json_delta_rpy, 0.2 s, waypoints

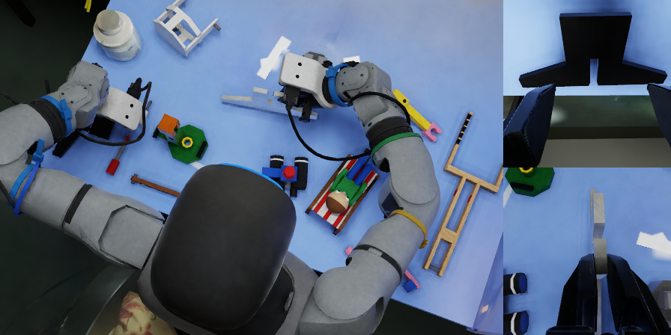R 313 36 89, -12 69 -72, 99 17 -1, 8. L 175 341 68, -3 25 -97, -100 -4 2, 68. Camera -14 -32 1008, 20 8 -98, 36 -93 0

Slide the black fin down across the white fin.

{"right": {"position": {"x": -0.2, "y": 0.0, "z": -2.8}, "rotation": {"roll": 0.0, "pitch": -0.1, "yaw": -0.2}, "grip": 0.00}, "left": {"position": {"x": 0.6, "y": 0.7, "z": 0.9}, "rotation": {"roll": 0.1, "pitch": -0.1, "yaw": 0.0}}}
